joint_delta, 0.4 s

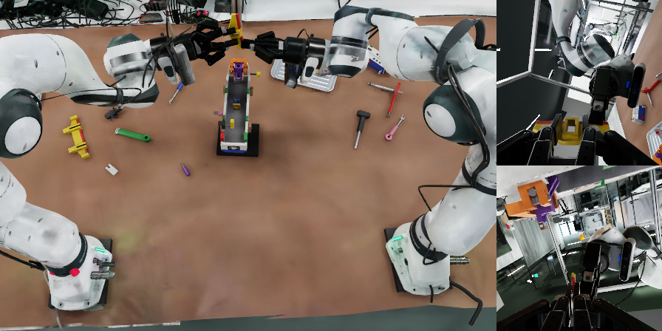R joints 41 16 -12 -120 124 108 52, 518 -8 384, 13 99 9, -96 11 24, 4. L joints -22 9 -9 -123 -123 116 -144, 512 27 418, 18 -98 9, -26 -14 -95, 31. Camera -271 20 1221, 43 -2 -90, -4 -100 0

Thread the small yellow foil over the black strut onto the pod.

R500500500500500500500496 L499506499510500506498501
